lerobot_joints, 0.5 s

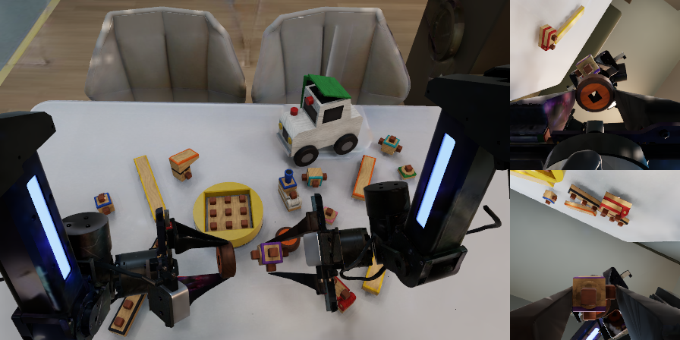R joints 10 129 31 57 -66 -67, 276 -35 165, 12 96 -26, -92 1 -40, 42. L joints -11 129 24 77 72 86, 263 47 200, 13 -98 -15, 55 -6 84, 51. Camera 5 27 702, 64 -7 -76, -11 -99 0
{"right_j1.pos": 9.8, "right_j2.pos": 129.0, "right_j3.pos": 31.3, "right_j4.pos": 56.7, "right_j5.pos": -66.3, "right_j6.pos": -66.6, "right_grip.pos": 50, "left_j1.pos": -10.8, "left_j2.pos": 129.5, "left_j3.pos": 24.1, "left_j4.pos": 76.9, "left_j5.pos": 71.8, "left_j6.pos": 86.4, "left_grip.pos": 61}

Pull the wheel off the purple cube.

{"right_j1.pos": 15.6, "right_j2.pos": 140.2, "right_j3.pos": 33.6, "right_j4.pos": 75.9, "right_j5.pos": -54.7, "right_j6.pos": -47.1, "right_grip.pos": 0, "left_j1.pos": 4.6, "left_j2.pos": 110.3, "left_j3.pos": 27.3, "left_j4.pos": 19.5, "left_j5.pos": 76.4, "left_j6.pos": 118.7, "left_grip.pos": 13}
